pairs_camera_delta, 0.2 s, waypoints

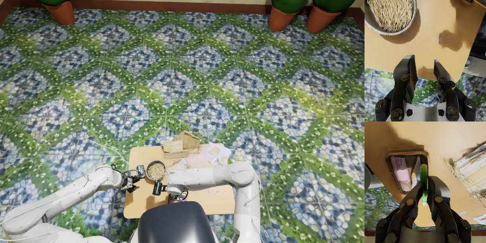R -39 413 1168, -5 50 87, 16 -85 50, 6. L -249 352 1120, 45 39 80, 30 78 -55, 29. Camera 1275, 2 -49 -87

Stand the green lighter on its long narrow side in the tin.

R: position x=-2 y=+4 z=+1 rotation rx=+1.0 ry=+0.3 rz=-3.8 grip=-6 | L: position x=+0 y=+0 z=+0 rotation rx=+0.0 ry=+0.0 rz=+0.1 grip=-1
